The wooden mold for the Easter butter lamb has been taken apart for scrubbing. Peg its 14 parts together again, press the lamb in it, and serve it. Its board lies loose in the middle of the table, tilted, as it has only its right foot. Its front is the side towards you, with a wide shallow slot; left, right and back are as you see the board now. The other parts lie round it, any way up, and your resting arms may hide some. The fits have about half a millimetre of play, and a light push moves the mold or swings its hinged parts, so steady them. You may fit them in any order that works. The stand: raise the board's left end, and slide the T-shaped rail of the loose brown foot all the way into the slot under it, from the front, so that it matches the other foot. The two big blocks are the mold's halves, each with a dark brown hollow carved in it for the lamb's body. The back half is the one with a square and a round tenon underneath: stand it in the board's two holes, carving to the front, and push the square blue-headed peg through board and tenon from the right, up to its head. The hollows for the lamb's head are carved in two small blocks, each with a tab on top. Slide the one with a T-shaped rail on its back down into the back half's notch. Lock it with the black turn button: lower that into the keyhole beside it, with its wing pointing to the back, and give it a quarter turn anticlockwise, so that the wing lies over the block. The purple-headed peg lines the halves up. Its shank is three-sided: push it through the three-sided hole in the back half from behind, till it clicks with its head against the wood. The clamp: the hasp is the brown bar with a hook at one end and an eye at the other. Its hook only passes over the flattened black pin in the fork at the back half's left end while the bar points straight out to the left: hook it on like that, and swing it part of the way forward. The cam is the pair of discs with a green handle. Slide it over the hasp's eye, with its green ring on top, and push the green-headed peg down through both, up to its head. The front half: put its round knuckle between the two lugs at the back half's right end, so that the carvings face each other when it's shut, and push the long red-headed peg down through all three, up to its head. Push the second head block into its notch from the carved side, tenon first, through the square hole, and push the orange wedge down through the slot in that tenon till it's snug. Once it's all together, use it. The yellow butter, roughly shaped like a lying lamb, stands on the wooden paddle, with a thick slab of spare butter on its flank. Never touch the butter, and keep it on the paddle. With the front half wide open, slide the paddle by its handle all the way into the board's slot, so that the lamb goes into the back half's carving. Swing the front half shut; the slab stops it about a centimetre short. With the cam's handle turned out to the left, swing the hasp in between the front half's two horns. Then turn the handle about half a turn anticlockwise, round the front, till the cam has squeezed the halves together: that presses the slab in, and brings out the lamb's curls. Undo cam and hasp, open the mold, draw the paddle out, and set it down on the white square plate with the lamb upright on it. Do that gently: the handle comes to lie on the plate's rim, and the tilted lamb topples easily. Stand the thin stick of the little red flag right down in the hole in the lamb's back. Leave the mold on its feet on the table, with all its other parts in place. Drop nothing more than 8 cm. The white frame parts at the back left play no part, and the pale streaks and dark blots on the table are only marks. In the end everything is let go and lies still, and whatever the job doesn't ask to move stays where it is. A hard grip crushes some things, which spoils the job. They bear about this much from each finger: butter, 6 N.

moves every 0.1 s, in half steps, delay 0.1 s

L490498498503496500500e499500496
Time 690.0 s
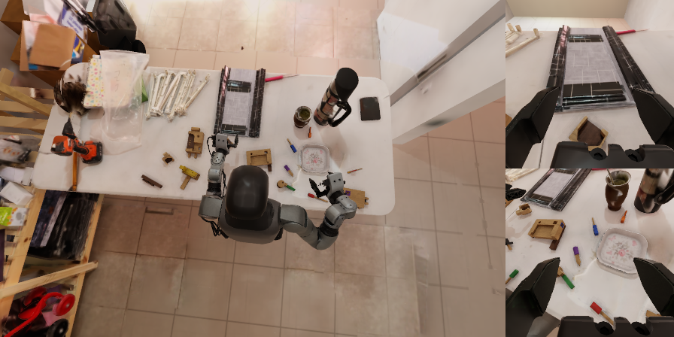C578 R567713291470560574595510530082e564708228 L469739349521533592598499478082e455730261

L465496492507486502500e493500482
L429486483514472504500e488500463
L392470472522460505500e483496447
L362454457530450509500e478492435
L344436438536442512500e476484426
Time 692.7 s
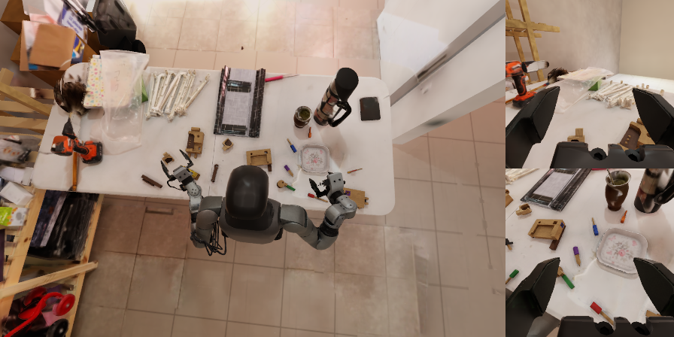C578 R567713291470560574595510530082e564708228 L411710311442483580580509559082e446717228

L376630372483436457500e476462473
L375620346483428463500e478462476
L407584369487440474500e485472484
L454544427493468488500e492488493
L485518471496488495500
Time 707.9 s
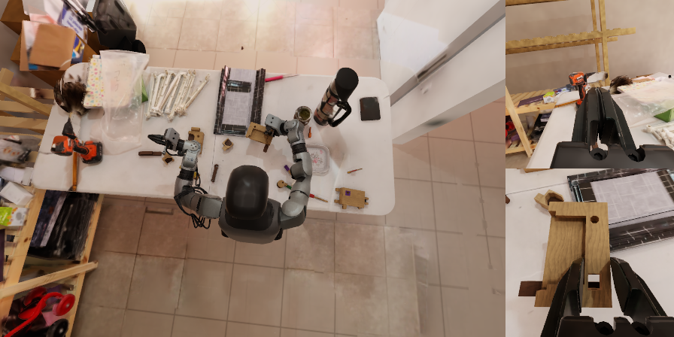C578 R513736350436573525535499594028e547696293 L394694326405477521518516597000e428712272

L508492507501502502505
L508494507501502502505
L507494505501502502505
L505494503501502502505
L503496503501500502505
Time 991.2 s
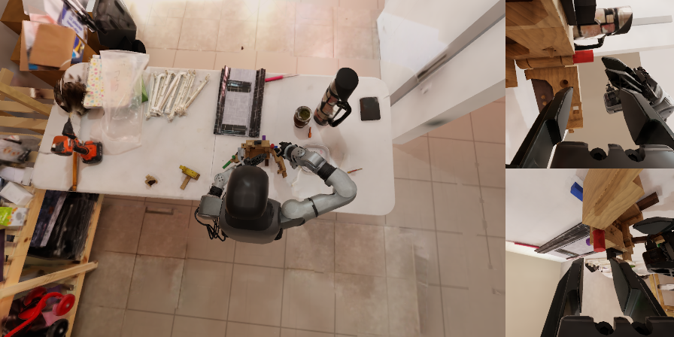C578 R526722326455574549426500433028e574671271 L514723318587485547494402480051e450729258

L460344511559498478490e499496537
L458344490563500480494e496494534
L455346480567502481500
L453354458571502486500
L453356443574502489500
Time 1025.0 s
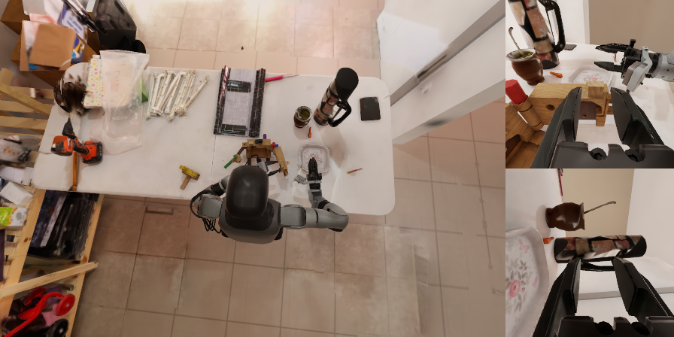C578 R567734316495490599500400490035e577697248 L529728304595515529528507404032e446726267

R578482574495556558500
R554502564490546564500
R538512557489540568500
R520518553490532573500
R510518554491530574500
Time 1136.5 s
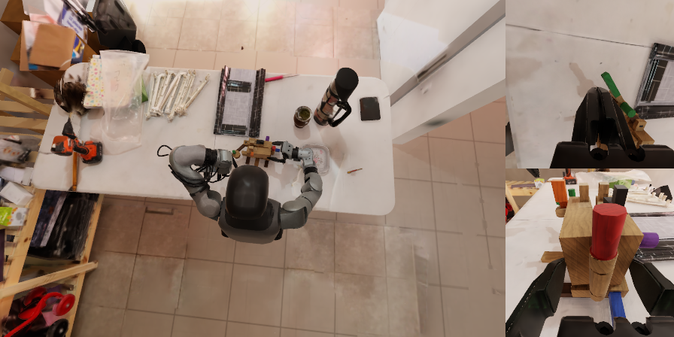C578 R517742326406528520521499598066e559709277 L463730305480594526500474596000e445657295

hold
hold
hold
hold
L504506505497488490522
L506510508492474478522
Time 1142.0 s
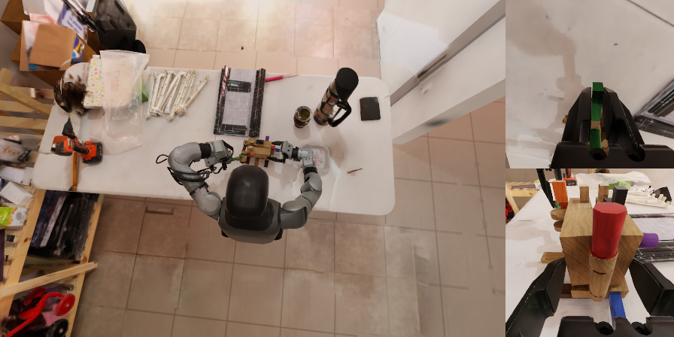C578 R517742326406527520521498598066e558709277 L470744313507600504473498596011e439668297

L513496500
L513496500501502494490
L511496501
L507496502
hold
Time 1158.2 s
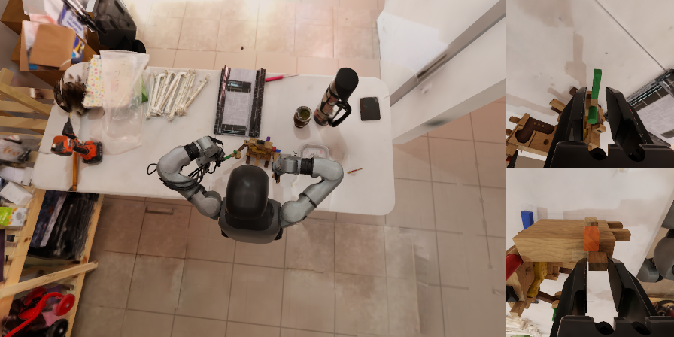C578 R525732299491600501496500400020e564669285 L463734314511599506449500586021e432663289

R498500504
R498500504
R497500503
R497500503
R498500501500500500514
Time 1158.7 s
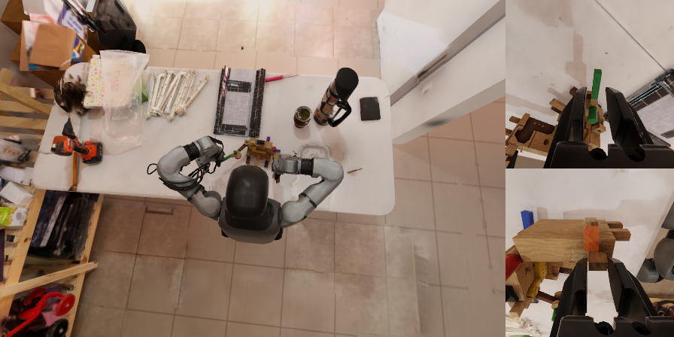C578 R525732299490600501496501400020e564669285 L463734314511599506449500586021e432663289

R500500500498500501511
R503500500500500500507
R505498503
R504498505e497478497
R504498505e497480497
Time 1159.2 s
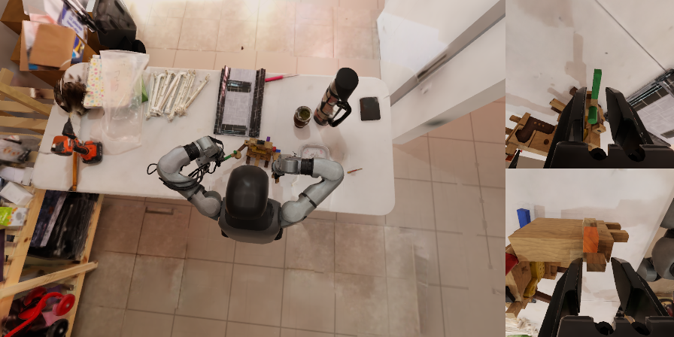C578 R525732299489599500497499400030e564669285 L463734314511599506449500586021e432663289

R504500499
R504500499
R501496504
R500498503
hold
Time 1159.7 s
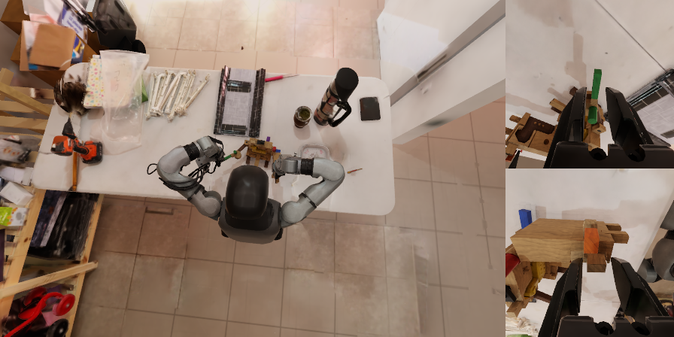C578 R525732299490599500498500400030e564666285 L463734314511599506449500586021e432663289

hold
hold
hold
hold
R503478500 L517492496496478495525
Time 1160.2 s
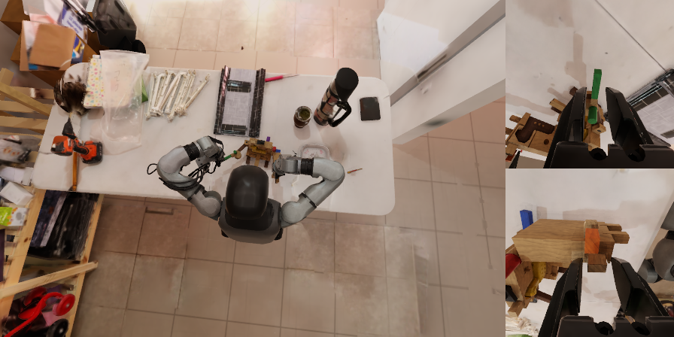C578 R525732299490600501497500400030e564666284 L463734314511599506449500586021e433663289

R503456500 L535484492494456489525
R503446497 L552474497487434484514
R503450495 L555470504485424484500
R503470495e497466484 L551472515482416484500
R502488496e494474489 L546472525481414482500
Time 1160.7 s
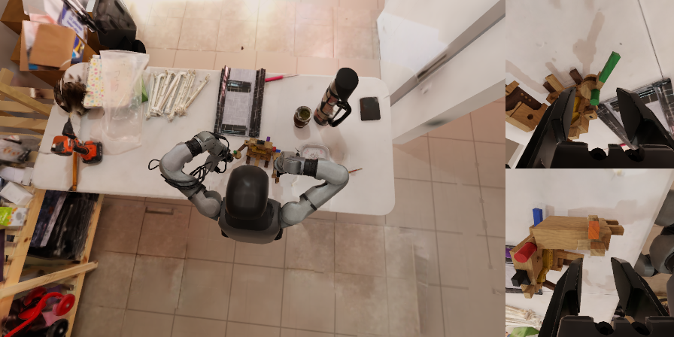C578 R526722300490599502497502400030e564661281 L472729314515599506421508561045e436661291

R501502492494500499500 L538476534479414484500
R502506496 L531478539479414484500
L530480543478414482500
L529480546476416480500
L528484547472418481500e507518515
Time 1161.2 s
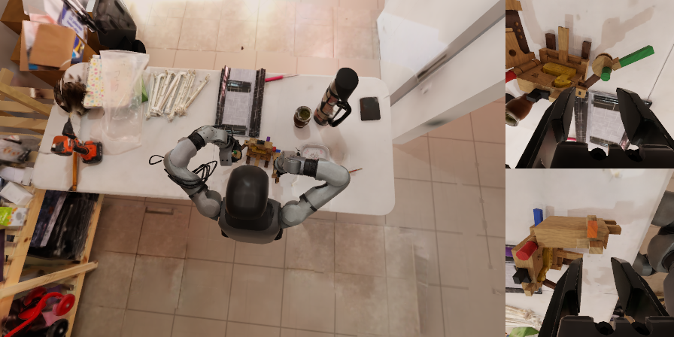C578 R526722299490600501497501400030e564657280 L480724321522597504403522508045e440659293

Re495486497 L524490545468418480500e504524517
Re493484495 L527490543467420478500
L526490541468422480500
R500504497 L522504536464424481500
L518512535462424482500
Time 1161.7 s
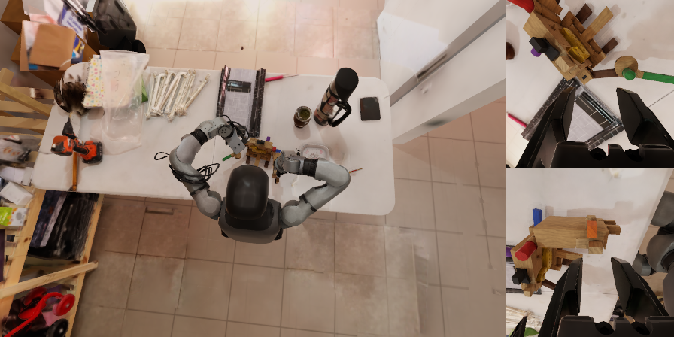C578 R526722299490600500497500400030e563656280 L485723330533594498420527447045e443662297

L516520533461424483500
L517524530459424484500
Re495484494 L516528526464434488500
Re495484494 L515526524470444488500
L509512518484466493500
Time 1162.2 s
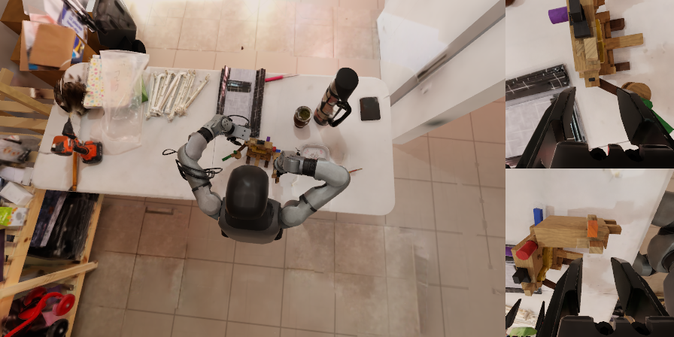C578 R526722299491600501497501400030e563655280 L488730335545589491462509408045e447669301

R502504496 L506498513493482495500
R500500500 L502492509500492497500
L501492507
L502492506
L501492504
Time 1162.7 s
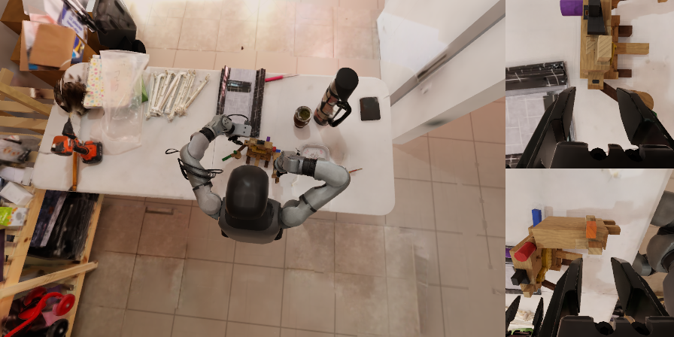C578 R526722299490600500497500400030e562654279 L489733336548587490476502403045e448671302

L501494504
L501496504
hold
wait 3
L510516497
L521532494
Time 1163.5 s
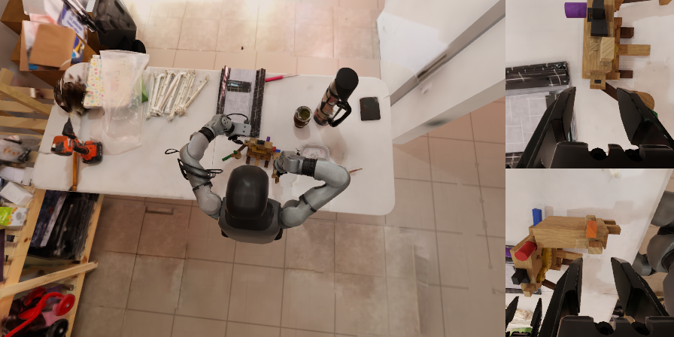C578 R526722299490600500497500400030e562654279 L490732337549587491477503403045e448671303

L526544491
L525548493
L520540496
L514530499
L507516499
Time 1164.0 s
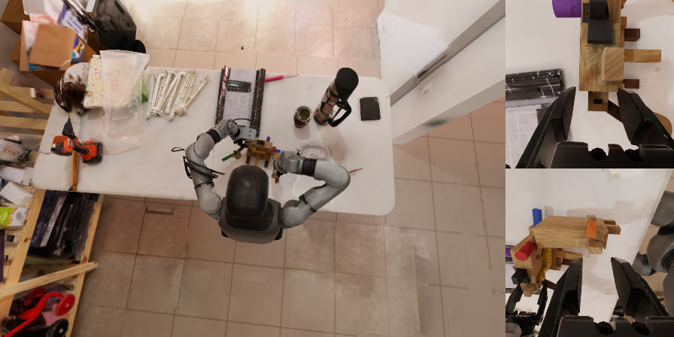C578 R526722299490600500497500400030e562654279 L495741335549587491477503403045e452676304

L503510500
L500506500
L500506497
L500504497497500500472
L500504497497500500472
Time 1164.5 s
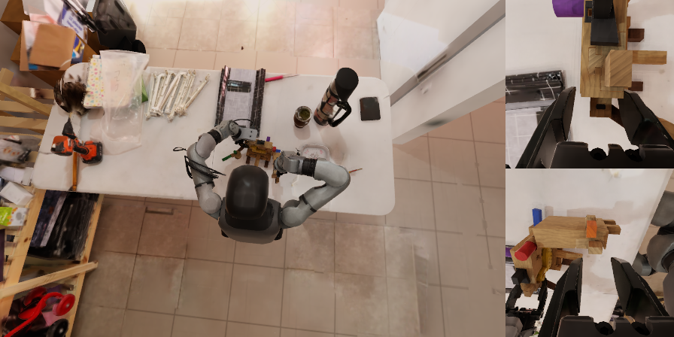C578 R526722299490600500497500400030e562654279 L496742336549587492477504403040e452677305

L499504498500500500483
L499502498500500500486
L499502498500500500486
L499504498500502500486
hold
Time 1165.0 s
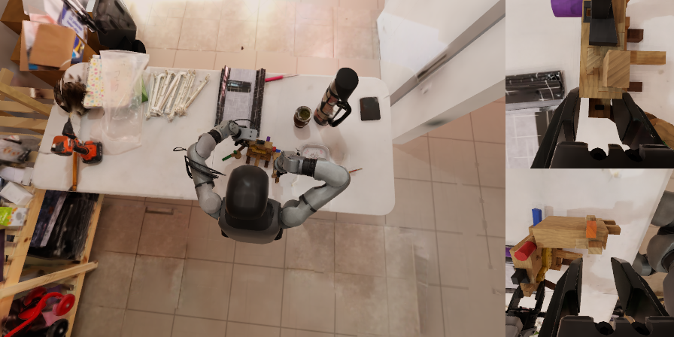C578 R526722299490600500497500400030e562654279 L496742335549587491477503403032e452677305

hold
hold
hold
R484500505500518510500
R468502511504536520500
R446502516501554530500
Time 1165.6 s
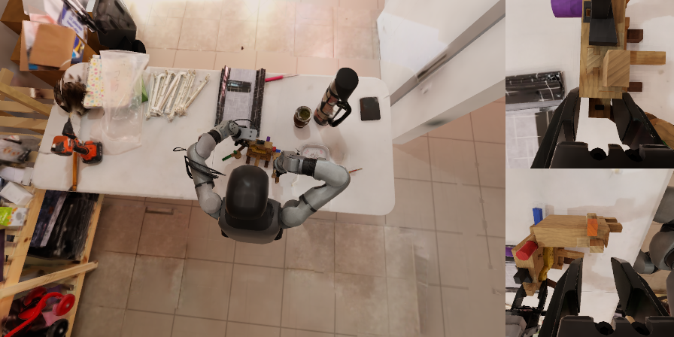C578 R526722299489599501495501400030e562654279 L496742335550586491477503403032e452677305

R434500517498560535500
R420496519492566538500
R414494518490568539500
R411496511484570534500
R411500505479572528500
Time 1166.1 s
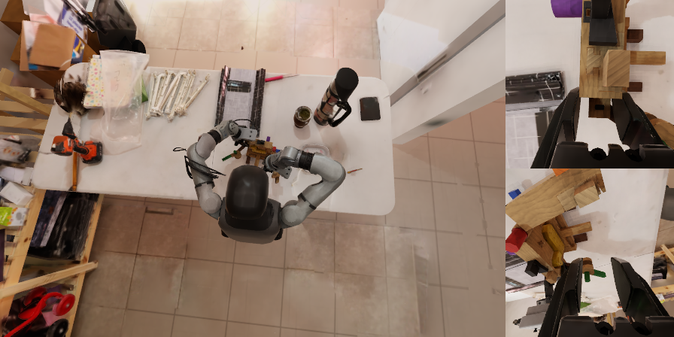C578 R511722303468594510453494412030e560656283 L496742335550586491477503403032e452677305

R420510503474574519500
R433520503470576511500e462534539
R456534510473576499500e463542537
R471538518477576490500
R495542529485574484500
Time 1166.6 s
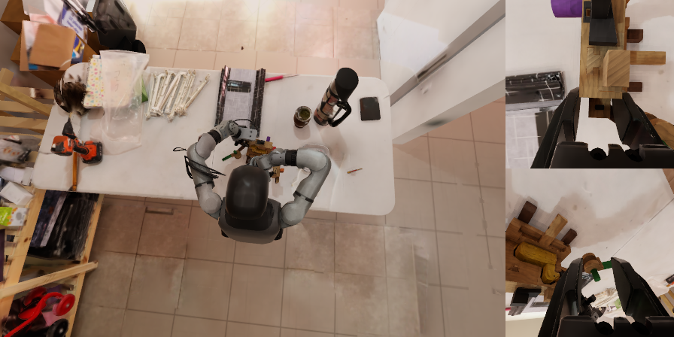C578 R495728303467593513414476455030e551663293 L496742335550586491477503403032e452677305

R516548536488574479500
R541554538493574472500
R553554540496572470500
R553544534499560473500
R547532526500548477500e494532505
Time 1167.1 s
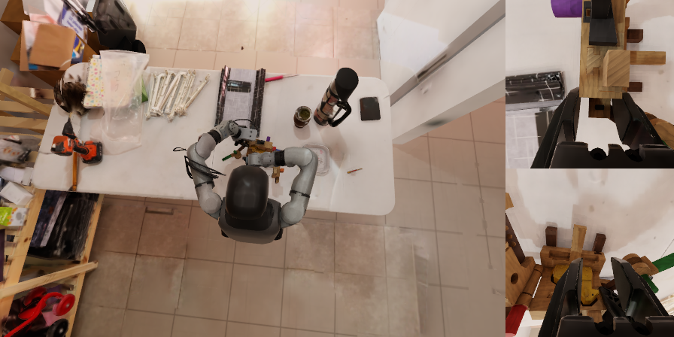C578 R499738310491598518401490502030e543670297 L496742335550586491477503403032e452677305

R528516516500526487500e501522502
R509502508502512496500
R497494505
R494496502
R494496502
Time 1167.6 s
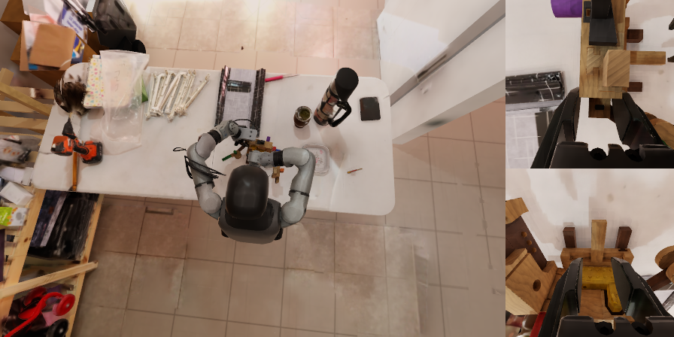C578 R505743313506598518403501524030e542674298 L496742335550586491477503403032e452677305

R494496502
R497498500
hold
hold
hold
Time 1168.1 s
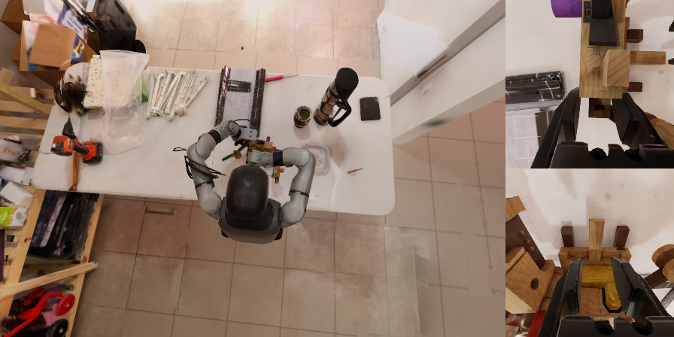C578 R505743313505598519403500524030e542674298 L496742335550586491477503403032e452677305

R501518504
R501536507
R504550512
R507554515
R507546512
R506536511
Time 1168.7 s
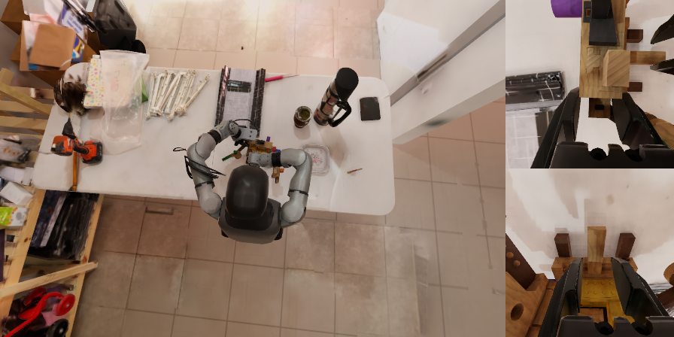C578 R505751314504598518403500523030e541679298 L496742335550586491477503403032e452677305

R506520508
R504512505
R504506502
R503504500
R503502500499498498478
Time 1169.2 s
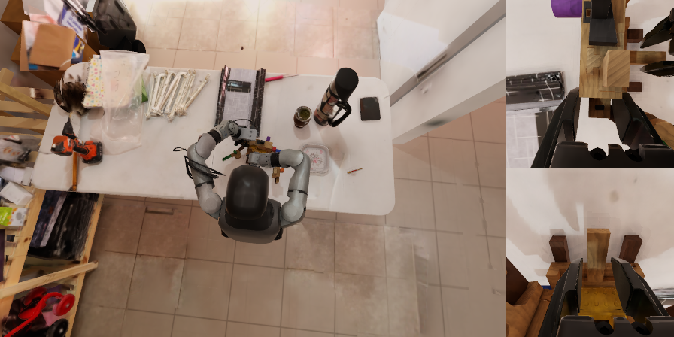C578 R505754315504598518403500523030e540682298 L496742335550586491477503403032e452677305

R504502499500498497478
R503502500499500498489
R503502500500500497489
R503502500499500498489
hold
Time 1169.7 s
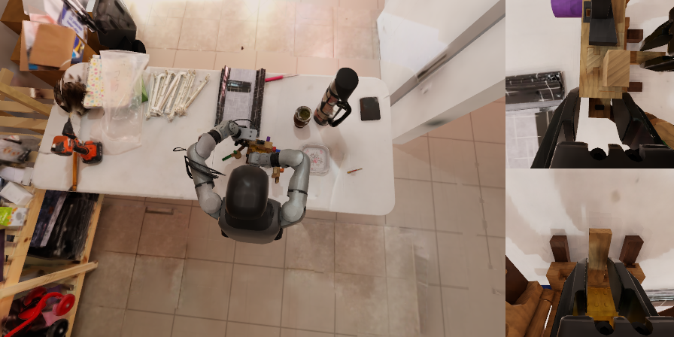C578 R505755315505598518403501523019e540681298 L496742335550586491477503403032e452677305

hold
hold
hold
L495508497
L491514495
R500502497 L492514493
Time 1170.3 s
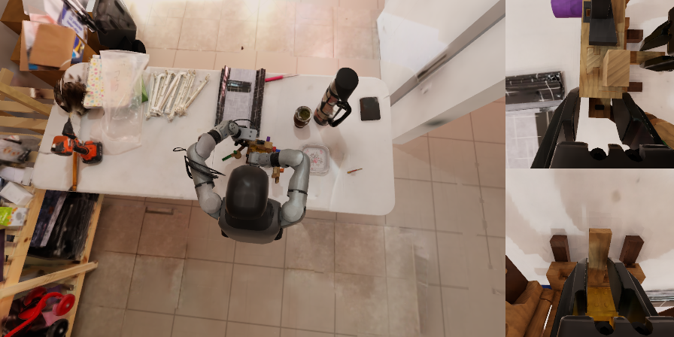C578 R505755315505598518403501522019e540681298 L496742335550586491477503403032e452677305

R501504494 L493514495
R499504486 L493514495
R496504480 L493514495
R496504473 L493512495
R495504468 L493514495
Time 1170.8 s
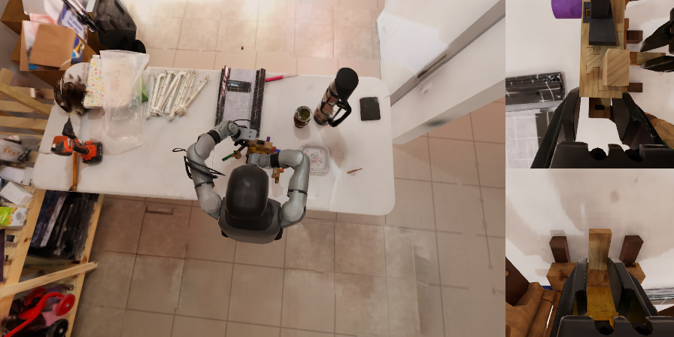C578 R505755315505598519403500524019e539682298 L496742335551585491477504403032e452677305

R495504475 L493514495
R495504475 L493514495
R496504473 L493514495
R495504468 L493514495
R495504468 L493514495
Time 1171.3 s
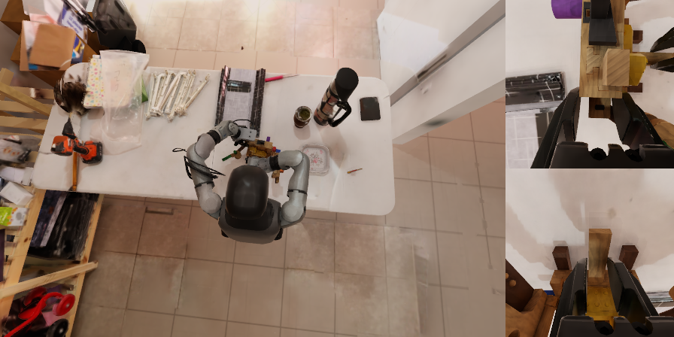C578 R504755311505598519403500524020e539682298 L496742335551585491477504403032e452677305

R495502468 L493514495
R495502468 L493514495
R496498470 L493514495
R496496473 L493512495
R496496480 L493514495
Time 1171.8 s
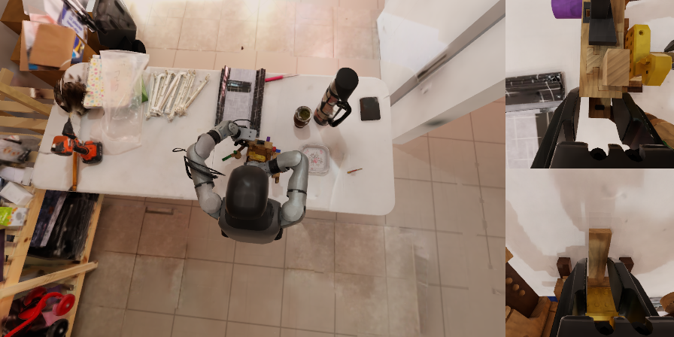C578 R503755305505598518403501523020e538683298 L496742335551585491477504403032e452677305

R496498485 L497506497
R496498485 L502500499
R496498488
R498498494
hold
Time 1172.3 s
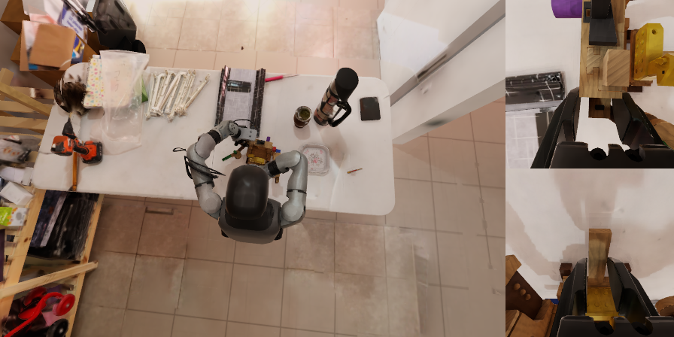C578 R502754302505598518403501523020e538683298 L496742335551586491477504403032e452677305

hold
R496476498500496500490
R494454499501492502490
R493420503501488502490
R496400501498484501490
R506392498497484503490
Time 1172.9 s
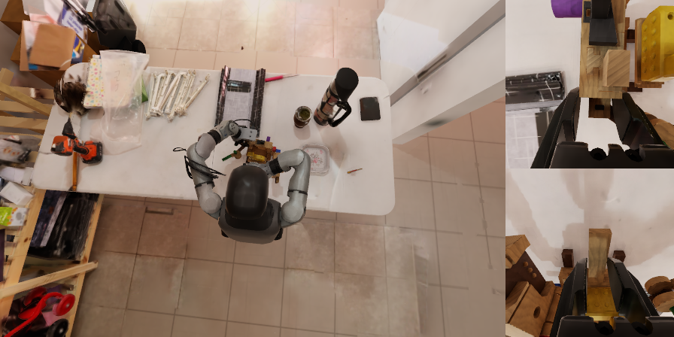C578 R502745304505598520402501519020e540677298 L496742335550586491477503403032e452677305

R517394492494484502490
R534402491496484501490
R545408492496484501490
R566424493496488501490
R577438494494490502490
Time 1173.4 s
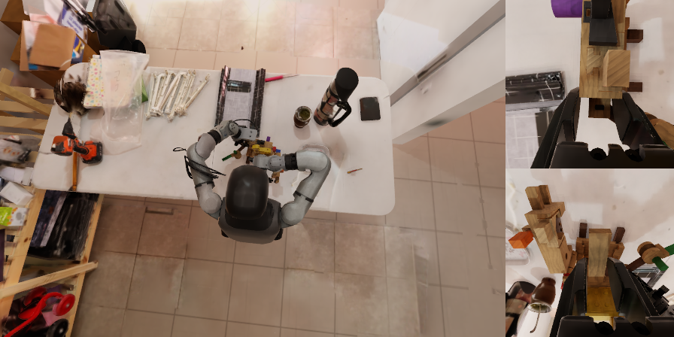C578 R511723305503598520401501511020e553663291 L496742335550586491477503403032e452677305

R591460495493492501490
R596476497493494501490
R599496502493500501490
R602512502493502501490
R602530505491504502490
